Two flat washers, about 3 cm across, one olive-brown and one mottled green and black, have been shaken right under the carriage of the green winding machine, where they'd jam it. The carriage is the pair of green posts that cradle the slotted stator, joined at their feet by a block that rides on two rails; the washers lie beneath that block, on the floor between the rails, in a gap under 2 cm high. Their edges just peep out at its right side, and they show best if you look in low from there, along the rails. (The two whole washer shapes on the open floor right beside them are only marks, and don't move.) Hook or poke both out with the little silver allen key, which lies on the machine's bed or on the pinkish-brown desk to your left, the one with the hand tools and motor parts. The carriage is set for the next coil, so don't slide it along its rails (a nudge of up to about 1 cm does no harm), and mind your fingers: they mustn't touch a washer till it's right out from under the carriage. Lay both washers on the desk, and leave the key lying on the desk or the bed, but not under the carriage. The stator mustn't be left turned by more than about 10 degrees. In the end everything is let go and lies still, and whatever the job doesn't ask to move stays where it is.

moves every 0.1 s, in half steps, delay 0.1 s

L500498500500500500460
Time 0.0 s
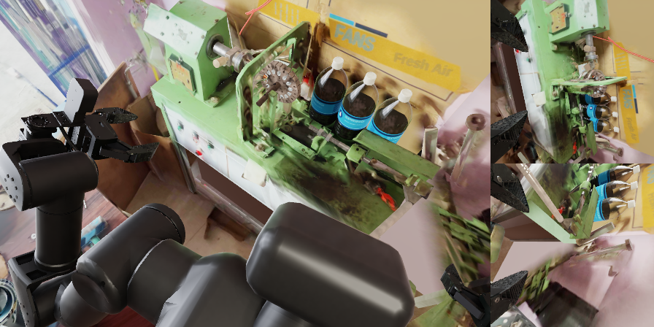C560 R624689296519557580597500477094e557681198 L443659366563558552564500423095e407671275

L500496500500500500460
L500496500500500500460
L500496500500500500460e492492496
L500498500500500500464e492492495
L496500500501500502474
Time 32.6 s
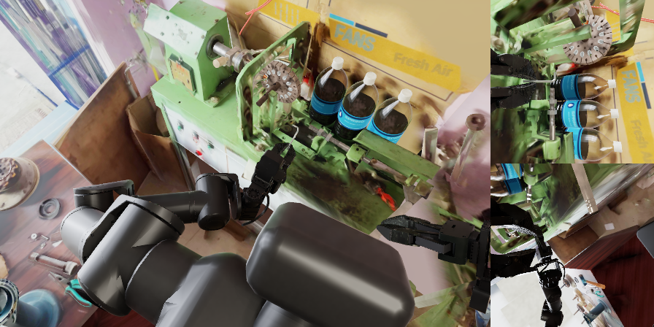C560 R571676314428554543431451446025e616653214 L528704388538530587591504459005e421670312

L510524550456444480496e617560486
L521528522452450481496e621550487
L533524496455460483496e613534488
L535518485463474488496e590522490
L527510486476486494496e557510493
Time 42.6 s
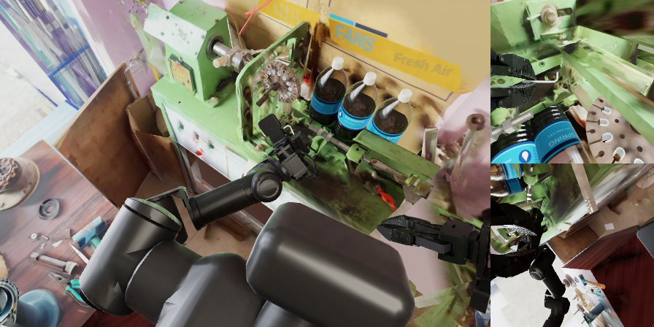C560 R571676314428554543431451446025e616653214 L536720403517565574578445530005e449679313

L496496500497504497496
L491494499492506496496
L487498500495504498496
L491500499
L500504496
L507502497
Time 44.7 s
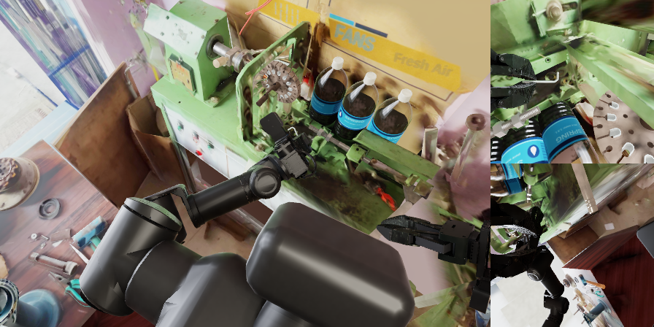C560 R571676314428554543431451446025e616653214 L539720401522567571579445528005e449679314

L507502495
L507500495500502500496
L505500496
hold
hold
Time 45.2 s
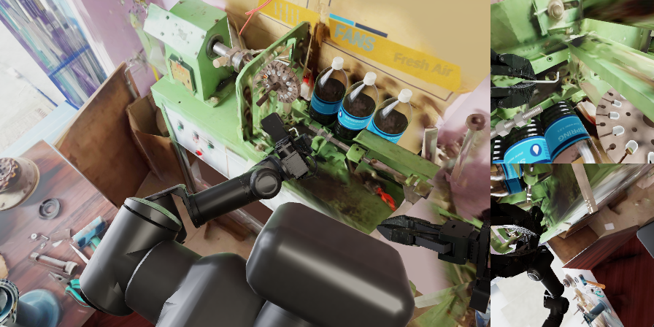C560 R571676314428554543431451446025e616653214 L540720401522567570579445527005e449679314

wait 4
L500496500
L498490501
L497486503
L498482505
L497490510502510510496
L496496517502520523496
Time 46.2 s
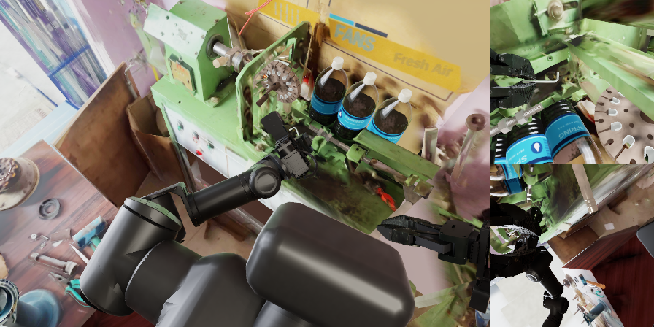C560 R571676314428554543431451446025e616653214 L540719400523569569581448525005e449677317

L492498524502522529496
L495498526504522528496
L496498525504524528496
L494500524505524530496
L494498524505522530496
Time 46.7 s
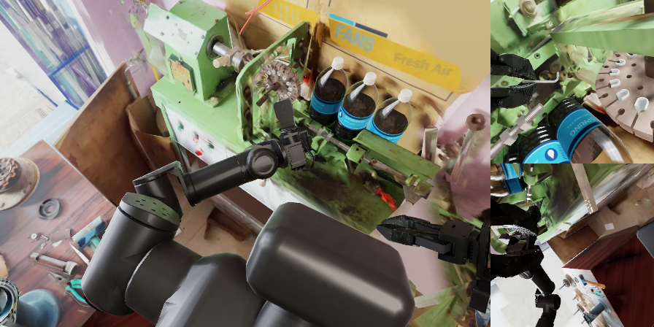C560 R571676314428554543431451446025e616653214 L538720405519573566596471505005e448671326

L496500523502522529496
L496498525504518526496
L493498526505516526496
L493502526508494521496
L490504529511474513496
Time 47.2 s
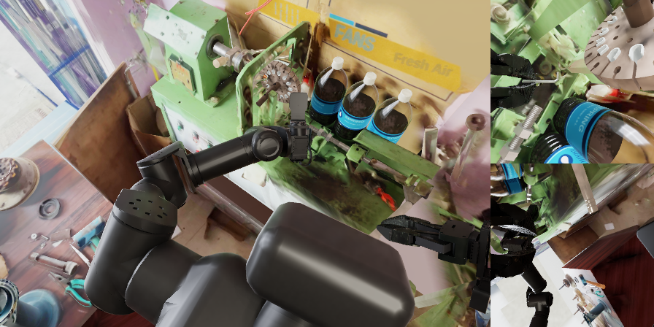C560 R571676314428554543431451446025e616653214 L536721410508574567600495494005e452666333

L499508520507474506496
L493506520503478503496
L489498523503480501496
L489498523502482499496
L489496523500482500496
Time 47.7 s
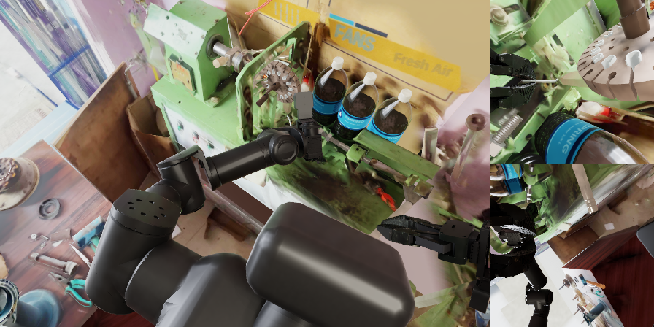C560 R571676314428554543431451446025e616653214 L534723415492572569599498513005e462666332

L489496521500482500496
L496494517502488499496
L499496509500494487496
L500496504499496475496
L493498505499494468496
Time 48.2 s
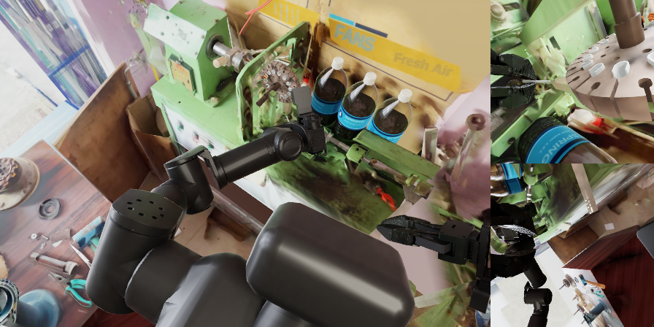C560 R571676314428554543431451446025e616653214 L533722418493573568597489522005e463667331

L492502501499494468496
L492500501499494468496
L492500501497494469496
L499500496499496479496
L504502492498498490496
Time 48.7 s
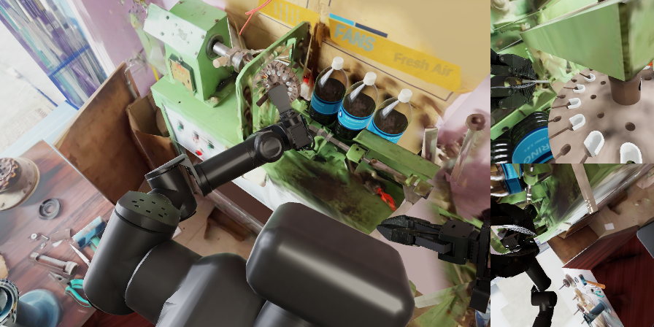C560 R571676314428554543431451446025e616653214 L532721419509574567590465527005e455670328

L509502490
L509500490500498494496
L509500490503498490496
L510502492504498492496
L506502493502498495496
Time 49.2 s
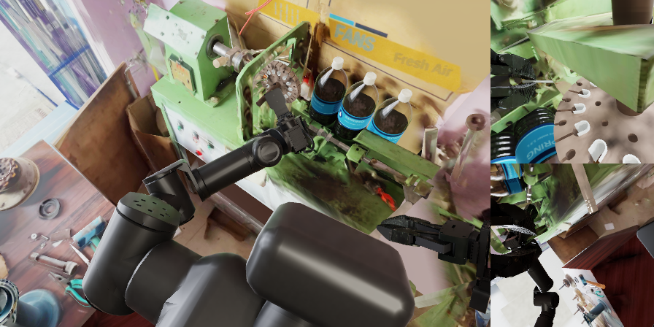C560 R571676314428554543431451446025e616653214 L534721417512572568587460527005e454672325

L506502493502500493496
L504502494504500492496
L502502495504498494496
L502502495
L504502494502500495496
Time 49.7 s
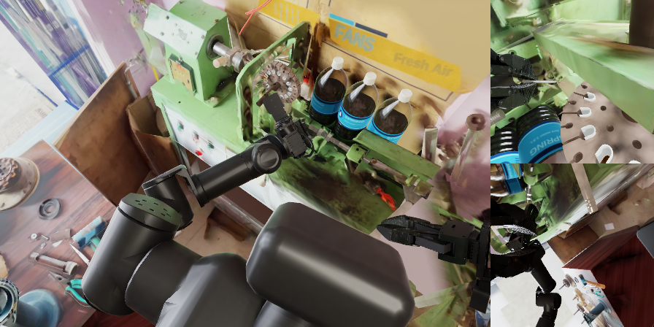C560 R571676314428554543431451446025e616653214 L536721416515570570585455527005e453674323

L504500494502500495496
L500502496
L501500497500500496496
L503500497502500493496
L500500496502500493496
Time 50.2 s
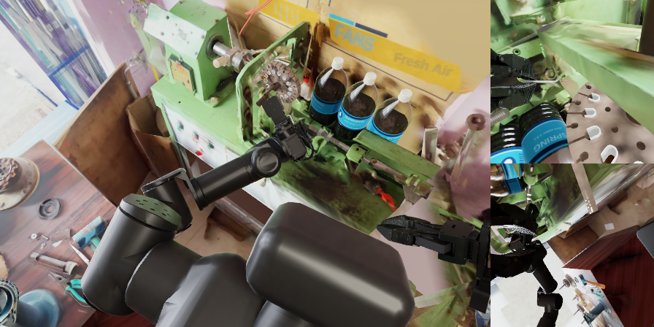C560 R571676314428554543431451446025e616653214 L537721414519568571583450526005e452675322

L499500496
L499500496500500496496
L500500496502500493496
L500500496502500493496
L501500497500500494496
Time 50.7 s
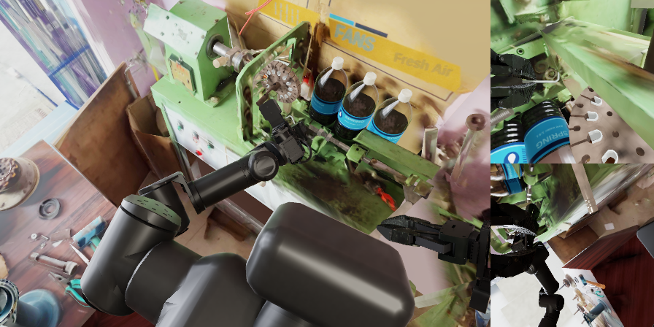C560 R571676314428554543431451446025e616653214 L538721413523566572580446525005e451676320

L499502498
hold
L496502501
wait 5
L495498498497500497496
L490494497493500492496
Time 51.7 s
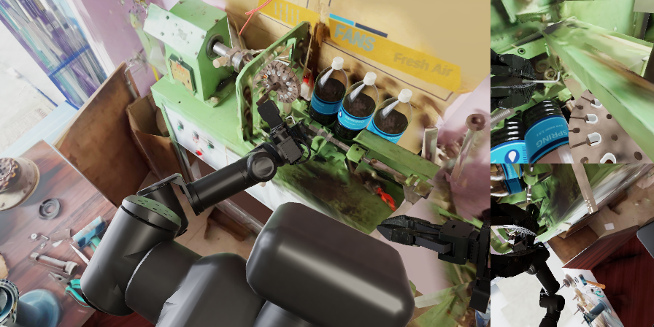C560 R571676314428554543431451446025e616653214 L538721413524566571579444525005e449676319

L488496496495500493496
L489502493
L495502493
L502502495499498498496
L507500495500498496496
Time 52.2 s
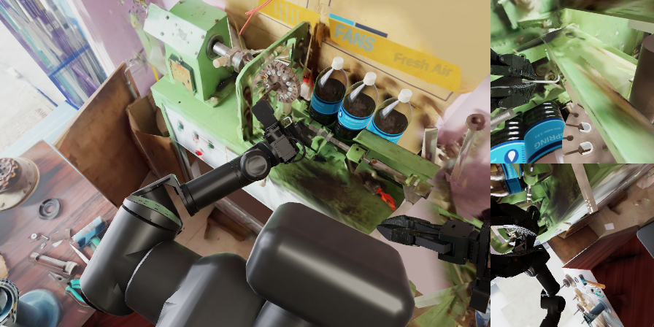C560 R571676314428554543431451446025e616653214 L536721412526567570577442527005e447676318

L510500492500500494496
L508500493500500494496
L508500493
L508500493
L509500495501500497496
